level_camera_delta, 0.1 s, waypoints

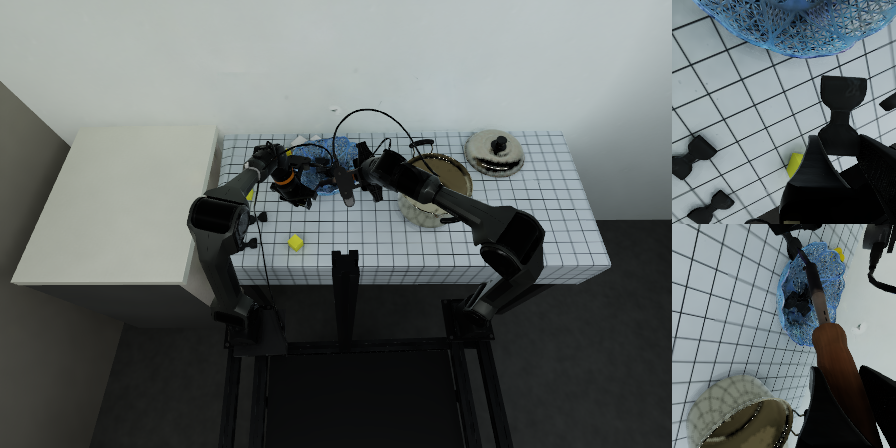R 48 739 523, -23 81 54, -30 -59 75, 30. L -117 893 528, 27 96 0, 89 -25 -37, 33. Camera 1008, -2 89 46, 100 2 0

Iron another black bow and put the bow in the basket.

R495501500500500502470 L500500500500501500467
